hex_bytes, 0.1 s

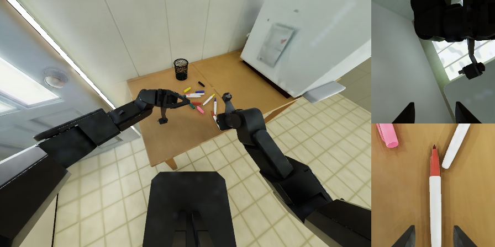R 168 422 257, -15 87 48, 96 2 27, 31. L 0 298 266, 93 -20 -32, 36 75 56, 33. Base. Camera 470, 0 87 50, 100 0 0

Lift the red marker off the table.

8038137FD7F58017FDAF580C8C3803745972894A75800800800
